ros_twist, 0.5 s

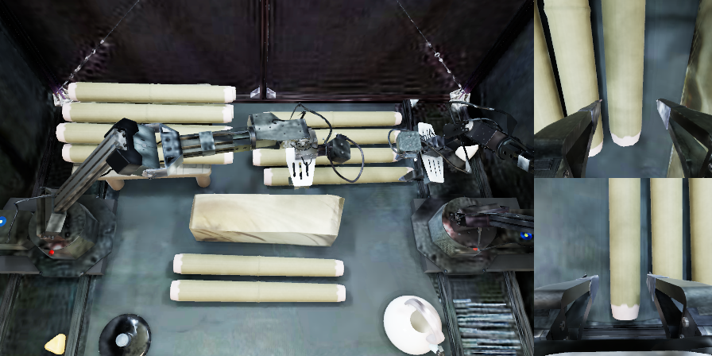R 163 -348 75, 8 43 -90, 100 2 10, 50. L 155 -82 76, 11 -9 -99, -99 -4 -11, 55. Camera -303 17 959, 44 -2 -90, -1 -100 2

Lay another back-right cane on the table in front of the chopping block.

right_twist: {linear: {x: 0.005, y: 0.001, z: -0.038}, angular: {x: 0.00, y: 0.00, z: 0.00}}
right_gripper: {position: 0.049}
left_twist: {linear: {x: 0.006, y: 0.002, z: -0.039}, angular: {x: 0.01, y: 0.00, z: 0.00}}
left_gripper: {position: 0.054}
